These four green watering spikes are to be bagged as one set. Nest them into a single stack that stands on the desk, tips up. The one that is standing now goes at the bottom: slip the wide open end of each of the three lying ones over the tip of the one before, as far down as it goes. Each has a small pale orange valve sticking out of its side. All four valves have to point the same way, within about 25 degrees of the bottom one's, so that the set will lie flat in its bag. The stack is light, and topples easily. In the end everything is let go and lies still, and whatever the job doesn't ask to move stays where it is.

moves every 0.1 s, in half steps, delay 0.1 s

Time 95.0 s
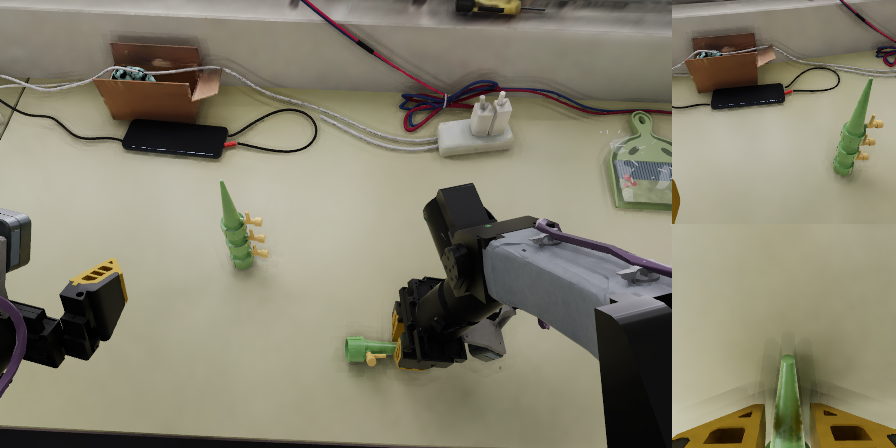C558 R525673313462592497505499400015 L443616316526532591596500473093

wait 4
R498484498
R496466500
R486434507500492494490
R477404518503484488490
R474398522507474479490
R474412508506464470490
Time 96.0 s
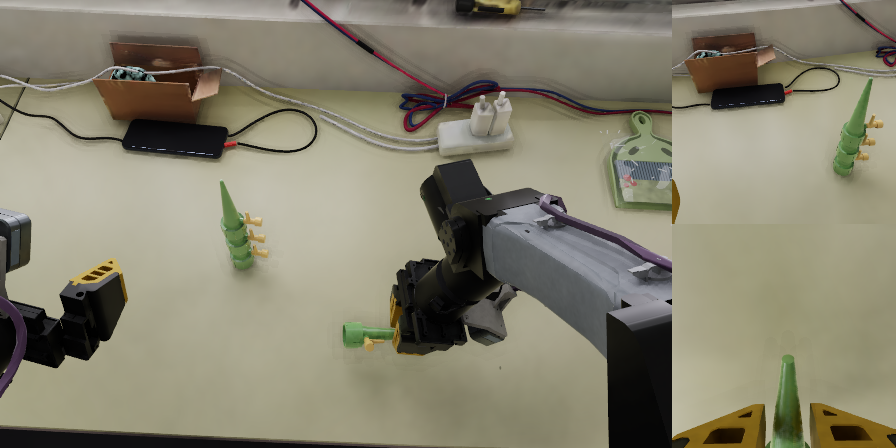C558 R523664316463593496508499400015 L443616316526532591596500473093

R482432495503458462490
R490446495503456458490
R492460499503456454490
R494470500503456454490
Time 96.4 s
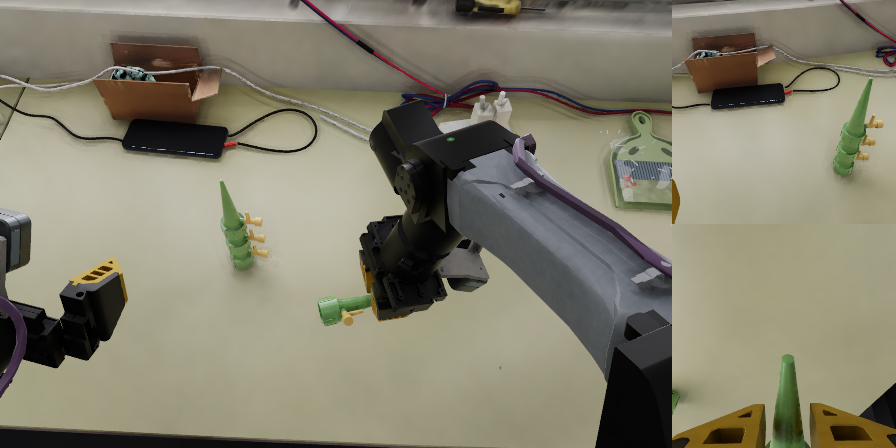C558 R517651319473596498526505403015 L443616316526532591596500473093

R494472502507456453490
R496468506511456455490
R495466510513456455490
R493468515515456455490
